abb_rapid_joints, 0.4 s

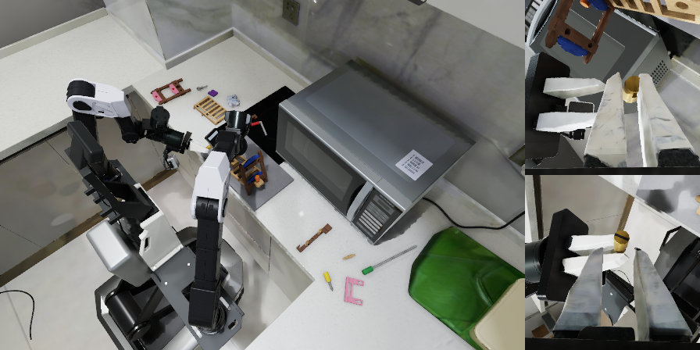R joints 38 132 -110 37 35 38, 336 61 160, -1 71 -70, 18 -69 -70, 26. L joints -31 111 -19 -70 -19 148, 316 96 127, 60 -71 -37, 48 69 -55, 13. Camera 37 -514 989, 35 39 -85, 74 -67 0
T_ROB_R: MoveAbsJ [38.2,132.2,-109.9,36.7,35.1,37.9], vmax, fine, tool0;
T_ROB_R: g_MoveTo 26.2;
T_ROB_L: MoveAbsJ [-30.5,111.5,-19.3,-70.2,-19.3,147.6], vmax, fine, tool0;
T_ROB_L: g_MoveTo 13.3;

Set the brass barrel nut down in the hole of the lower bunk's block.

T_ROB_R: MoveAbsJ [39.4,134.1,-108.7,33.0,34.8,39.6], vmax, fine, tool0;
T_ROB_R: g_MoveTo 26.7;
T_ROB_L: g_MoveTo 0.0;
